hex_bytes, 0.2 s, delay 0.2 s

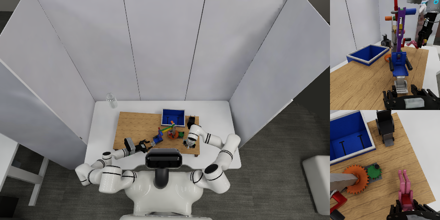R 196 1359 459, 4 99 12, 93 1 -37, 32. L -91 1381 471, 78 45 43, 48 0 -88, 41. Camera 1510, 2 87 48, 100 -2 0

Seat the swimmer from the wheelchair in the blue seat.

81A83F8028347FE62CFFF800800800800800800535
